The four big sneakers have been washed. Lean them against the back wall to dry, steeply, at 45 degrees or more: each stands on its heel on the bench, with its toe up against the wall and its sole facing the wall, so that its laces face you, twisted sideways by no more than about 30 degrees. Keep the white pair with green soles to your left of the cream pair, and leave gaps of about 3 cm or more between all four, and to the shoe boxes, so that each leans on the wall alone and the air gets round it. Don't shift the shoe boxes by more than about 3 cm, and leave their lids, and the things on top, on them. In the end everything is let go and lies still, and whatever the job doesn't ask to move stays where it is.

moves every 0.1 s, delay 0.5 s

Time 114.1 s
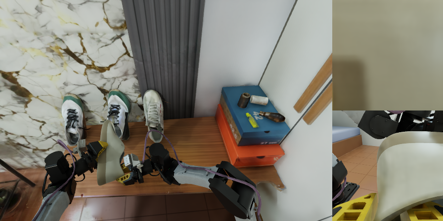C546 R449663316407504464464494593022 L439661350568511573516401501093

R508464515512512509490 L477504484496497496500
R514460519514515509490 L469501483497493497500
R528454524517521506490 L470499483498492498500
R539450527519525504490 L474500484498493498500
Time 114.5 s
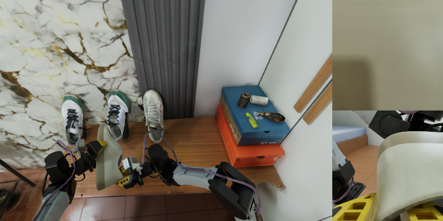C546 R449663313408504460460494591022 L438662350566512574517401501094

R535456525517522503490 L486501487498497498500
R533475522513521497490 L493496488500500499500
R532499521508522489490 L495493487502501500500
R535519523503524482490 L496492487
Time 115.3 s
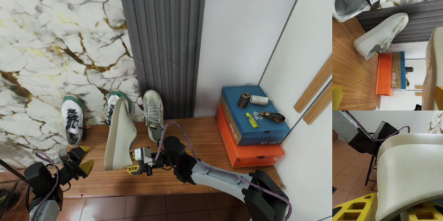C546 R460644320401502484484470594021 L422663345554512583513401506094

R542531532502523478490 L507492494502505499500
R531528523500517483490 L507492494502504499500
R531529522500517483490 L507492495502504500500
R533527522500517483490 L506493495502504500500
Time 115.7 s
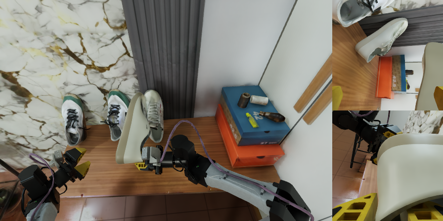C546 R471645327402518508501464593021 L418663343551512585514401506094

R529519518501514487490 L504495497501503499500
R532519521501515486490 L502497499
R535520524502517484490 L501498500
R529516519501514487490
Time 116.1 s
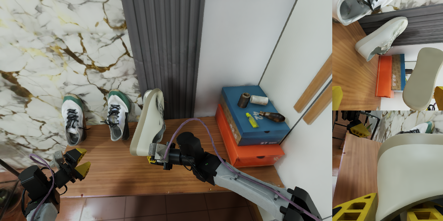C546 R481651336410533528512458590021 L419662343552512585514401505094

R532517521501516485490
R535516524502517484490
R539517528504519481490
R542517531505521480490
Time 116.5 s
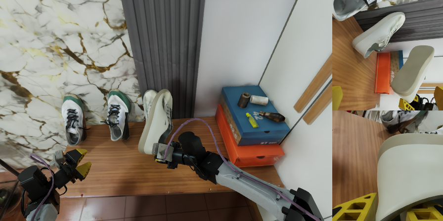C546 R488657341419545538515453587021 L420661341555510583513401504094

R542517533505522479490
R542519533505522478490
R542522532504522477490
R544525530503522476490
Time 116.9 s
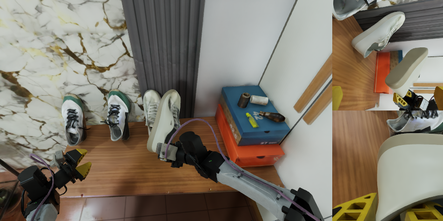C546 R496664346432555548517448584021 L420661341555510583513401504094

R545526528503523476490
R546524527503523476490
R546526525502523475490
R545527522501523475490
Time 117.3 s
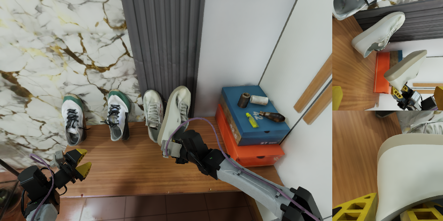C546 R505667354452562562519438576021 L420661341555510583512401504094

R536520516501519481490
R534520513500518482490
R533519511500517482490
R532518511500517483490
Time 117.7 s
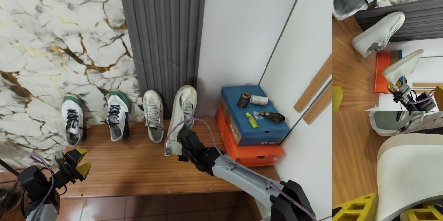C546 R515674361475567570514431571021 L420661341555510583512401504094

R531519510500517484490
R529517508500516486490
R527514507501516487490
R526511506501515488490
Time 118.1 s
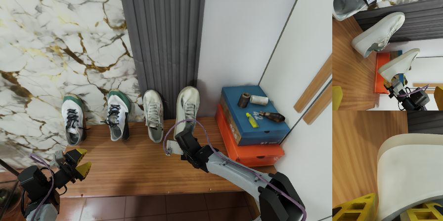C546 R521680366494568573508428569021 L420661341555510583513401504094

R524508504501514490490
R523508504501513491490
R524509503501513490490
R524511504501514490490
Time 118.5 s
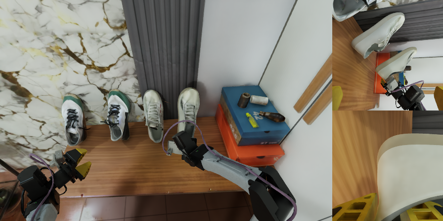C546 R524685369506568573502427568021 L420661342554510583513401504094

R524511504501514490490
R522509502501513491490
R521506501501512493490
R520504500501512494490
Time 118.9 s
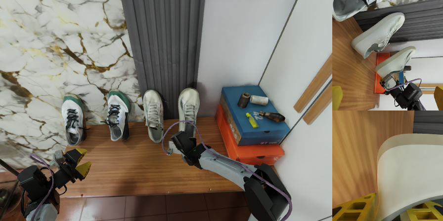C546 R526687370512567573500427568021 L420661342554510583513401504094

R520504500502512494490
R520504499501512494490
R520505499501512494490
R518505499501511496490
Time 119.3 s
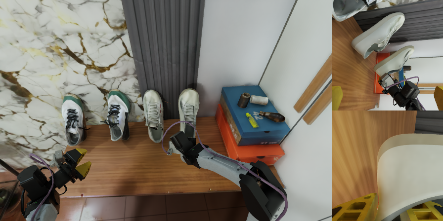C546 R527689371516567572498427568021 L420661342554510583513401504094

R515502499502509497490
R510499499503507498490
R506497500503504499490
R503498500
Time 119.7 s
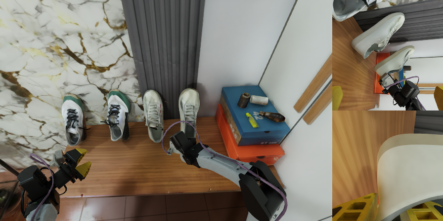C546 R528689372519567572498427568021 L420661342554510583513401504094

R500500499
hold
hold
hold
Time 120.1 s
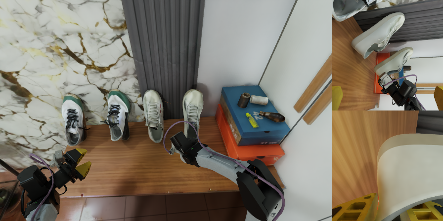C546 R532690372526565571500426568021 L420661342554510583513401504094

R498507513502500501490
R496513527505500501490
R495513527505500501490
R495514534507499501490
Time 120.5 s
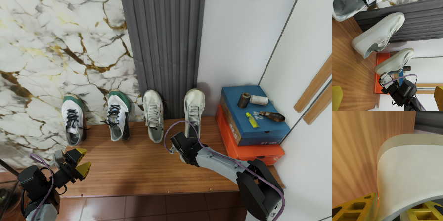C546 R532689372528564571501425567021 L420661342554510583513401504094

R493508539510499502490
R491500535510498503490
R492502533509498502490
R493504530507498502490
R493509524503497501490
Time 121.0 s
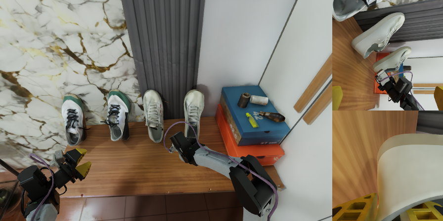C546 R532695376529563572502425566021 L420661342554510583513401504094

R494514517499497500490
R495513508496496500490
R494512505495496501490
R494511504495496501490
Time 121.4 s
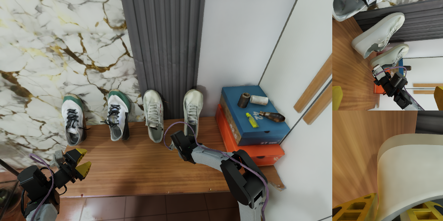C546 R532700384529560575502422562021 L420661342554510583513401504094

R494512503495496501490
R494511503496496501490
R494510501496496502490
R494511501495496502490
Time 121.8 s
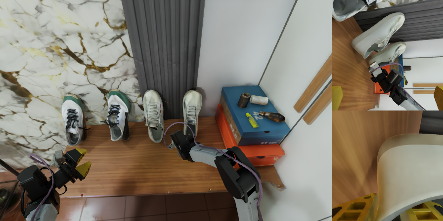C546 R532705388530560574501422562021 L420661342554510583513401504094

R494509504492496502490
R494508507489496502490
R495508507488496503490
R496506505489496503490
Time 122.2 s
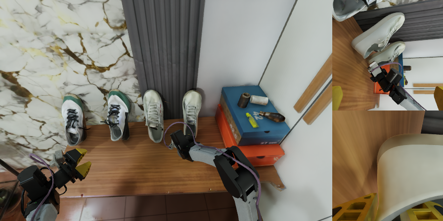C546 R532705389531560574501422563021 L420661342554510583513401504094

R496505503490497502490
R494505502493497502490
R493505501494497503490
R494506499495497503490
R494506499496497503490
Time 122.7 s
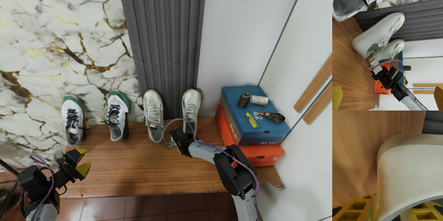C546 R532705391531564571501425567021 L420661342554510583513401504094

R494506500497497503490
R494506500497497503490
R494506500497497503490
R494505500497497503490
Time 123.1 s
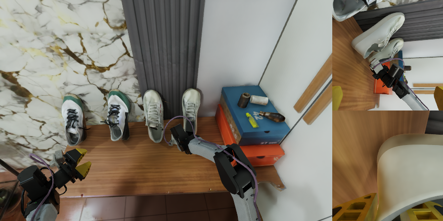C546 R532705392531566568500428570021 L420661342554510583513401504094

R494505500497497503490
R495505500497497503490
R495505500498497502490
R496505501498498501490
R497505500498498501490
R497505500
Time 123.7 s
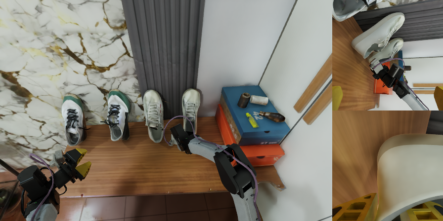C546 R532705392531567567501429570021 L420661342554510583513401504094

R497504501
R497504501
R497504501
R497504501
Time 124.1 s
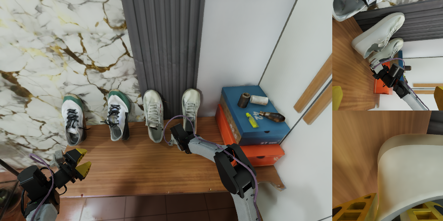C546 R532705392530568567501430571021 L420661342554510583513401504094

R497504501
R497504501
R497504501
R498502500500499500535
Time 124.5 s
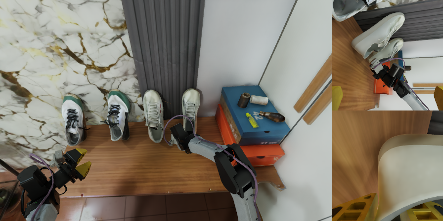C546 R532705392530568567501430571021 L420661342554510583513401504094

R500500499500500500535
R500500499500500499528
R506504494498501496500
R509510490496502494500
R510511488495502494500
R510511488495502494500
R510511488495502494500
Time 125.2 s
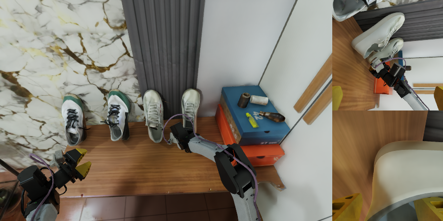C546 R530704393526569568502429571054 L420661342554510583513401504094

R510511488495502494500
R510511489496502494500
R509509490496502495500
R507507493497501496500
R503503496
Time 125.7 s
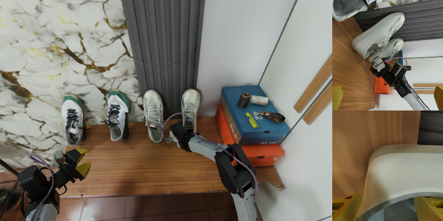C546 R529702395524568570504428569054 L420661342554510583513401504094

R501502498
hold
hold
hold
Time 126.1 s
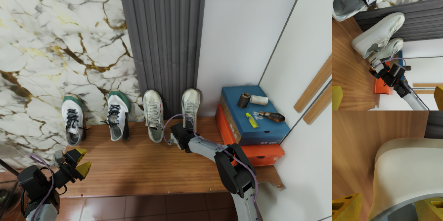C546 R531704392528569567502430571054 L420661342554510583513401504094

hold
hold
hold
R497495497
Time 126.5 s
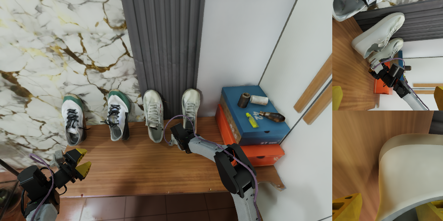C546 R532705392530569566501431572054 L420661342554510583513401504094

R495492493
R493486486
R489479479
R486468473
R484457470503500502500
R487448468503501503500
R490446466503501502500
R495449468
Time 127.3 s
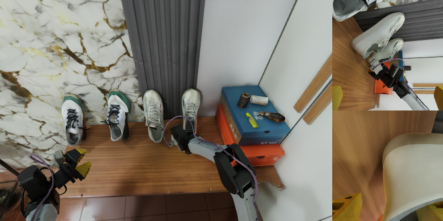C546 R532706390531570565500432573054 L420661342554510583513401504094

R498451471
R501463481
R501472490
R501479496502501502500
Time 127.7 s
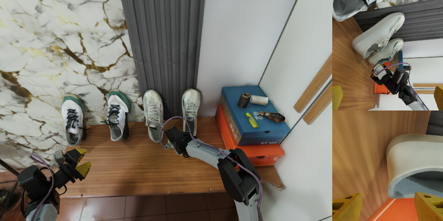C546 R527697381529569566500431573054 L420661342554510583513401504094

R499482498502501502500
R498481499503501503500
R497481500504500503500
R497483500503500503500
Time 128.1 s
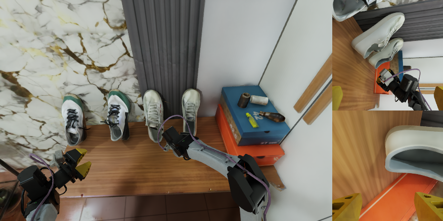C546 R526688373530570565499432573054 L420661342554510583513401504094

R497487500503500502500
R498492500
hold
hold
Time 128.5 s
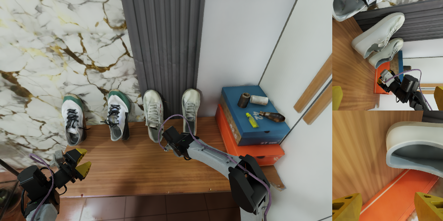C546 R527687372531570564500433574054 L420661342554510583513401504094

R500502500
R500502500
R500502500
R500502500
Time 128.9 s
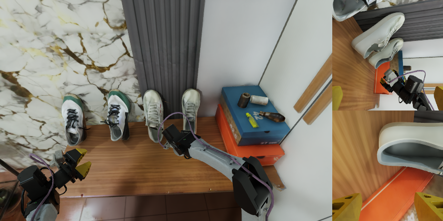C546 R526683373529569566502430571054 L420661342554510583513401504094

R500502500
R500502500
R500502500
R500502500
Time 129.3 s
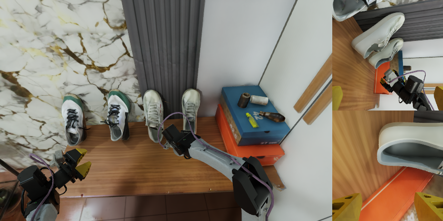C546 R526682373530569567502430571054 L420661342554510583513401504094

R500502500
hold
hold
hold
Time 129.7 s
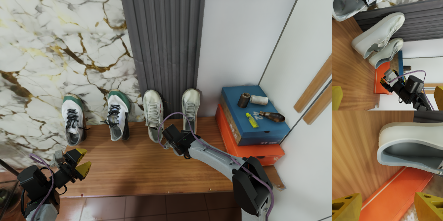C546 R526682373530569567502430571054 L420661342554510583513401504094

hold
hold
hold
hold
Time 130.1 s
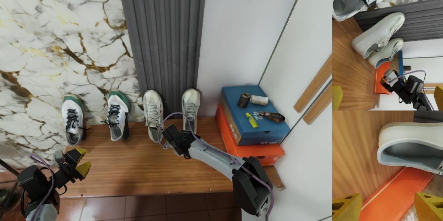C546 R526682373530569567502430571054 L420661342554510583513401504094

done
